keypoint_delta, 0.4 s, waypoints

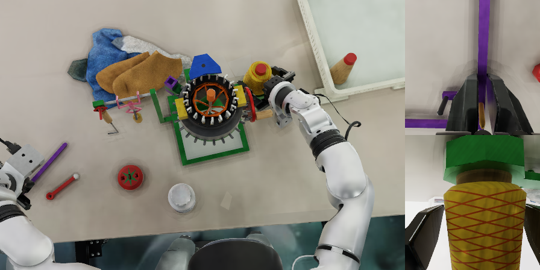R 125 876 370, -45 61 65, -82 0 -57, 72. L -385 914 137, 5 98 18, 79 7 -61, 8. Camera 927, 0 96 26, 100 0 0

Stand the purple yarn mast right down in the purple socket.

R513486487506502500498502495 L501474503494498506506499497
